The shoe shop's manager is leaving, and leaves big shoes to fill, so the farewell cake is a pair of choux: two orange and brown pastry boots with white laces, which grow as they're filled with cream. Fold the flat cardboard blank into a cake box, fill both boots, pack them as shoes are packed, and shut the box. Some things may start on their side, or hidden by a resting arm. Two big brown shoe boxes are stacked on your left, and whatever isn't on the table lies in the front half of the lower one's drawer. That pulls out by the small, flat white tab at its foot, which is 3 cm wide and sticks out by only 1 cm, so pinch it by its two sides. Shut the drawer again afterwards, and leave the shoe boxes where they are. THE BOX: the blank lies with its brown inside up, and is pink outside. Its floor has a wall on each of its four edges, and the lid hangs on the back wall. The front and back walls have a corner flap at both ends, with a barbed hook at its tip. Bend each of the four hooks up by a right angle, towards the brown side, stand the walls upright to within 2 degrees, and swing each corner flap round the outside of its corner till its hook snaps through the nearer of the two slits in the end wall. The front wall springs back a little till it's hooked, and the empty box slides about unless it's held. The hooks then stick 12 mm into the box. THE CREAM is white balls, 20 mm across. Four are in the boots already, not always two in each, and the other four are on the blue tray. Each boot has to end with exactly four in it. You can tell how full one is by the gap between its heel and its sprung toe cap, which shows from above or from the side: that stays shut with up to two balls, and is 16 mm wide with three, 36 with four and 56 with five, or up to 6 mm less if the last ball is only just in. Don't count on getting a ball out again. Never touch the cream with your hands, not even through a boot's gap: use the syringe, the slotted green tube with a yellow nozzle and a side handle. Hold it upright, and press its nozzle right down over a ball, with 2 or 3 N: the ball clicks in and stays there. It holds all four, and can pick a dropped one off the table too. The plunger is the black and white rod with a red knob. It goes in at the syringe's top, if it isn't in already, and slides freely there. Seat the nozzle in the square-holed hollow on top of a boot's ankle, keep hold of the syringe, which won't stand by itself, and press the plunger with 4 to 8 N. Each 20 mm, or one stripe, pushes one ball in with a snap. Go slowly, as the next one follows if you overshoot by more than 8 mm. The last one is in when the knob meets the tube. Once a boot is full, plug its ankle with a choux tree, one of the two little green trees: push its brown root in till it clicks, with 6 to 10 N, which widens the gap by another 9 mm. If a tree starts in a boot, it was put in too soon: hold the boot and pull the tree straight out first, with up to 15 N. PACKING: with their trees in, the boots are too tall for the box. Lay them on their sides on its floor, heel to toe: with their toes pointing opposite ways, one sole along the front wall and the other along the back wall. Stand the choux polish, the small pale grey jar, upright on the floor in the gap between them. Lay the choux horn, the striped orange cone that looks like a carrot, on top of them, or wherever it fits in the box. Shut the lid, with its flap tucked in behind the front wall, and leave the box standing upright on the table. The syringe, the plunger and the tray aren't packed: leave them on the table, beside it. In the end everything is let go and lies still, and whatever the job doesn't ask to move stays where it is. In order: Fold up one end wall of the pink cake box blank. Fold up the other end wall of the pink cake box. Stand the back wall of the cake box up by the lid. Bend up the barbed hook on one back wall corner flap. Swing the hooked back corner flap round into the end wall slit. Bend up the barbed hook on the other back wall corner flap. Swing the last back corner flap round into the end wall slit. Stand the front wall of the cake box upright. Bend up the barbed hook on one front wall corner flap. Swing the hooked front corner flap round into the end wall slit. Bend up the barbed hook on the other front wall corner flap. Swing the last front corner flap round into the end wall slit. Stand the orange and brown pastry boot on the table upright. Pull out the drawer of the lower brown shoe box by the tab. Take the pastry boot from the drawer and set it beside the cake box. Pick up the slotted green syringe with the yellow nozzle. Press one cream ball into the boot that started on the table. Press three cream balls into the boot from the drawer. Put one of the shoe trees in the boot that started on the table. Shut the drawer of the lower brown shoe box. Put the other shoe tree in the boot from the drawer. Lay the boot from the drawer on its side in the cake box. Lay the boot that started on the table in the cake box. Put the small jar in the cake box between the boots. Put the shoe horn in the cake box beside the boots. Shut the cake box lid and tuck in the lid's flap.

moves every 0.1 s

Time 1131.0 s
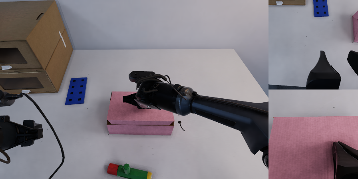C550 R508622340493585553600507502000 L437596307500580559600501499045

hold
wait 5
R501486495
R501472491
R501454487504500505500
R499439484508500510500
